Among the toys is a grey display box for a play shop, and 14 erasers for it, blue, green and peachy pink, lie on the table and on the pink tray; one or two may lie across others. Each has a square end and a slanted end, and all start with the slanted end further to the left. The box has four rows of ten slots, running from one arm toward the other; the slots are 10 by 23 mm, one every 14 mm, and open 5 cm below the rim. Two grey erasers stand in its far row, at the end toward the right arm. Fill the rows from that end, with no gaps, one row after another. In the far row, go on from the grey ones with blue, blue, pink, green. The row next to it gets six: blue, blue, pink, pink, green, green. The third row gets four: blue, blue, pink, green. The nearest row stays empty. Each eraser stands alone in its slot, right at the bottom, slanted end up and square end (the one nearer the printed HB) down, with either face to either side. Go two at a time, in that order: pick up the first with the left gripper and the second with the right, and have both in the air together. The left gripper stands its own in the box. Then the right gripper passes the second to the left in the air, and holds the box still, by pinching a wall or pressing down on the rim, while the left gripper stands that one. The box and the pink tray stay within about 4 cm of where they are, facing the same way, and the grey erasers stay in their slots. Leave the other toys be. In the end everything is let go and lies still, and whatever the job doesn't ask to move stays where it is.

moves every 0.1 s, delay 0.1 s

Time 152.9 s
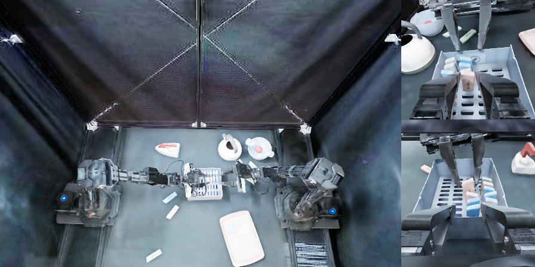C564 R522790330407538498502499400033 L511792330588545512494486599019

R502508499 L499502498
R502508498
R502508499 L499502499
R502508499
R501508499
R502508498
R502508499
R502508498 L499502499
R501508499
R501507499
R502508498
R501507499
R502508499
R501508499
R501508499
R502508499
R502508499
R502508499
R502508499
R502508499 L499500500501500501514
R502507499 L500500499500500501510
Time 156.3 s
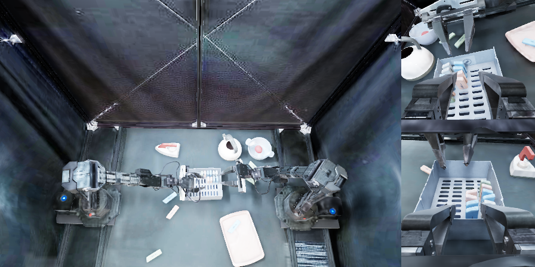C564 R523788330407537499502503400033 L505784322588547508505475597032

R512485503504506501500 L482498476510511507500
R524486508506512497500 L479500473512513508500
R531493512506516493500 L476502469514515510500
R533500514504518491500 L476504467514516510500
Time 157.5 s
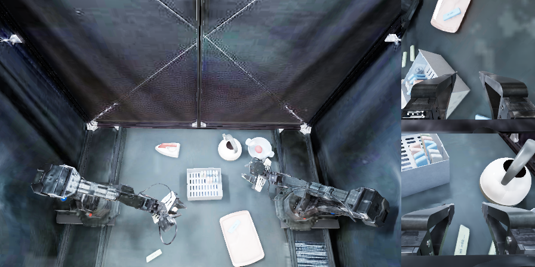C564 R553789341435563543455514412037 L481788292569572492562446557033

R529509511490518491500 L478506474514517506500
R527507512489519491500 L478506475513517506500
R523506512488518491500 L479505475513518506500
R520506512488517492500 L480505476514517506500
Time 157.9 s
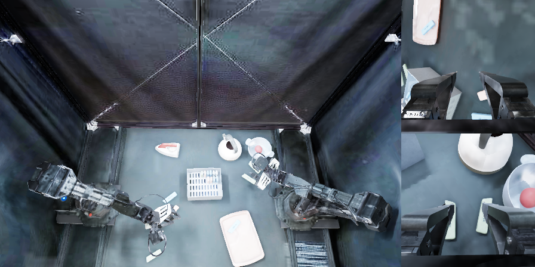C564 R565794344454576546438510422037 L474789283562578490576444532033

R517510510487515491500 L479506476514517505505
R515514508487513490500 L481504475514518504505
R510519506486511489500 L482503477513518504500
R506522506485509488500 L483503477514518504500
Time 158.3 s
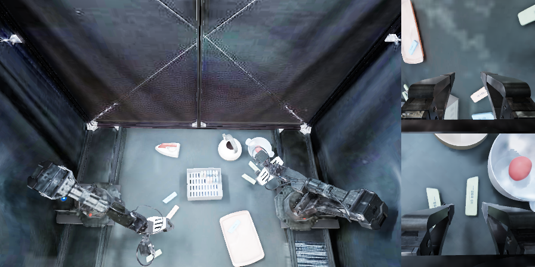C564 R572799346473588540427507433037 L466792274554584491584446505037

R502514505490506492500 L485501477513518503500
R499505505496503497500 L485501475513518502500
R497499505 L486502476514518502500
R496497505 L486503476514518502500
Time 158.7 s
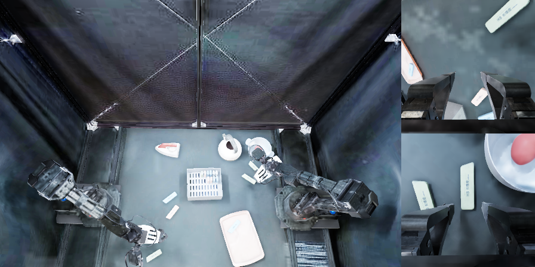C564 R574805346483594530423507436037 L459793267549587494584451477037

R495496505 L486502476514518502500
R496496505 L486502476514518501500
R497498503 L487503477514518501500
R498499502 L486504477515518501500
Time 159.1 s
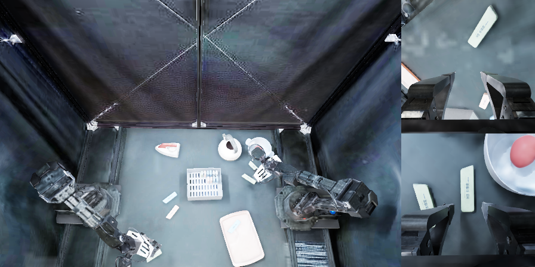C564 R574804347483594531423507437037 L453795259546589498577459451037

L487504478515517501500
L487504478515517501500
L489507480515516501500
L491509483514513501500
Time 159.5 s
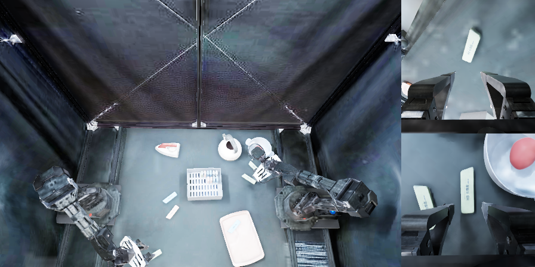C564 R573804347483594531423507437037 L447797252544590504565471430037

L494510487512510501500
L497508490510507500500
L499508493508506500500
L500507494507505500500
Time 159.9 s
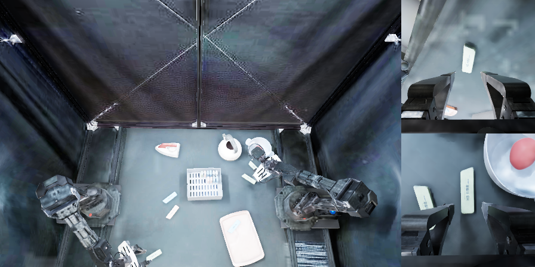C564 R573804347483594531423507437037 L444801248543589511556483419037

L500506495506504500500
L500505495506504500500
L500505494506504500500
L500505495506503500500
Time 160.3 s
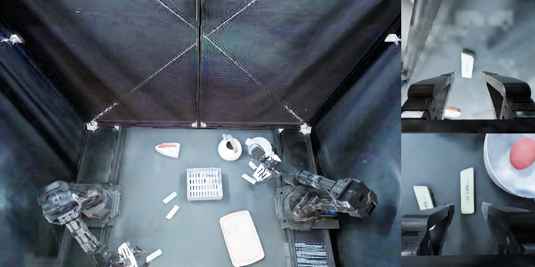C564 R573804347483593531423507437037 L443803247543589515553489416037

L501502496504502500500
L501500496
L502499498
L502499498
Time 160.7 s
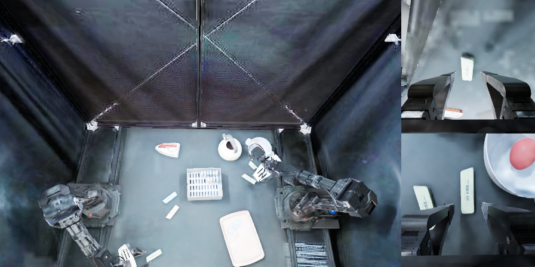C564 R573804347483594531423507437037 L443805247543589518551492414037

L502498497
L502498497
L501498498
hold
hold
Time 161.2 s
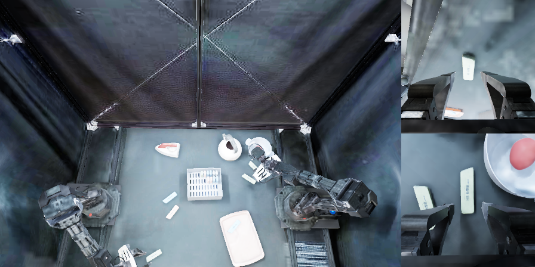C564 R573804347483594531423507437037 L443804246543588518551492414037

hold
R499503501499500499500 L501504499501500501500
R499507502498500498500 L500509499
R499510501497500497500 L500512500503500502500
R499511501496500496500 L500513501503500502500
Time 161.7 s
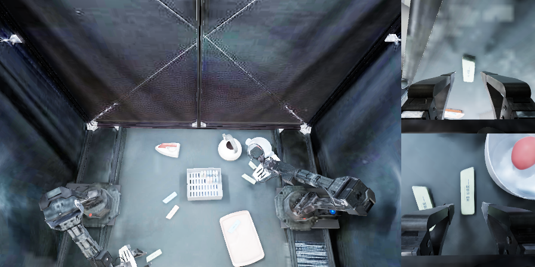C564 R573805348484594529423507437037 L443806246543588519550495414037

R500512500496500496500 L499514502504500502500
R501513499496500495500 L499514502504500502500
R503512498496500496500 L499511502503499502500
R503510498497500497500 L499509502
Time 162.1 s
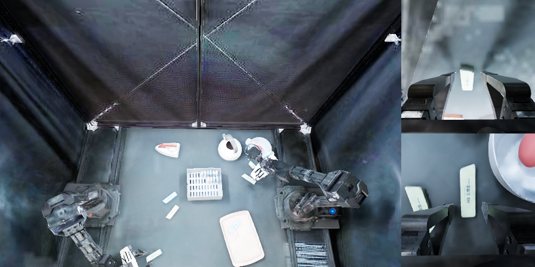C564 R573810348489596525423508437037 L443811246541588523550500413037

R502506499 L499505501
R501502499 L499505502
R501502499499499499463 L499505502500500501462
R502502499499499499463 L499504502500499501461
